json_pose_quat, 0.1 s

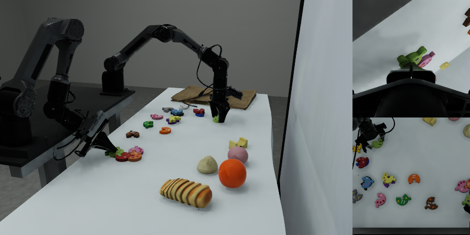R 185 -121 23, 76 22 -62, 21 81 55, 0. L 472 288 19, 0 0 -100, -55 83 0, 60. Camera 627 -930 459, -25 91 -34, 96 27 0
{"right": {"position": [0.185, -0.121, 0.023], "rotation": [0.377, 0.219, 0.872, 0.222], "gripper": 0.000}, "left": {"position": [0.472, 0.288, 0.019], "rotation": [0.002, 0.288, -0.958, -0.001], "gripper": 0.060}}

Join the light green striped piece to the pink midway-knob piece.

{"right": {"position": [0.183, -0.122, 0.019], "rotation": [0.368, 0.222, 0.878, 0.213]}, "left": {"position": [0.463, 0.276, 0.045], "rotation": [0.002, 0.252, -0.968, -0.001], "gripper": 0.019}}
